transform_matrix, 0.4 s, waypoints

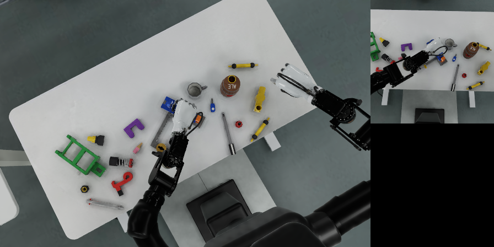R 408 -351 254, 4 37 -93, 93 32 17, 24, tips -67 134 179, -67 174 195, -65 125 143, -84 131 131, -103 137 120. L 505 -40 71, 12 -16 -98, 53 -82 20, 29, tips 39 113 195, 41 175 210, 45 124 155, 66 127 146, 87 134 139. Camera 343 54 1395, 9 -5 -99, -48 -88 0
right matrix: -0.362 0.931 0.037 0.408 0.870 0.323 0.373 -0.351 0.336 0.167 -0.927 0.254; gripper: 0.024; thumb: -0.067 0.134 0.179; index: -0.067 0.174 0.195; middle: -0.065 0.125 0.143; ring: -0.084 0.131 0.131; little: -0.103 0.137 0.120
left matrix: 0.836 0.535 0.123 0.505 0.549 -0.820 -0.164 -0.040 0.013 0.204 -0.979 0.071; gripper: 0.029; thumb: 0.039 0.113 0.195; index: 0.041 0.175 0.210; middle: 0.045 0.124 0.155; ring: 0.066 0.127 0.146; little: 0.087 0.134 0.139

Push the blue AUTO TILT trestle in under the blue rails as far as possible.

right matrix: -0.361 0.932 0.037 0.408 0.870 0.322 0.374 -0.351 0.336 0.167 -0.927 0.254; gripper: 0.029; thumb: -0.067 0.135 0.178
left matrix: 0.840 0.529 0.122 0.505 0.543 -0.822 -0.172 -0.046 0.010 0.210 -0.978 0.042; index: 0.041 0.174 0.210
